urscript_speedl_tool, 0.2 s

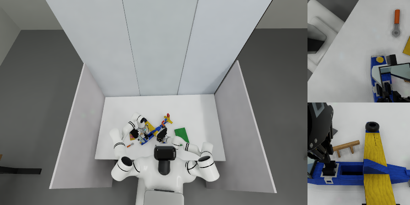R 30 1454 395, -33 87 37, 75 0 66, 48. L -100 1423 398, 11 99 -13, -58 17 80, 12. Camera 1522, -2 89 46, 100 2 0

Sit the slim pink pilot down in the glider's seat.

speedl(in_tool([0.000, 0.000, 0.000, 0.00, 0.00, 0.00]), a=5) # right
rq_move(239) # right
speedl(in_tool([0.030, 0.182, -0.215, -0.38, 0.04, 0.99]), a=5) # left
rq_move(207) # left
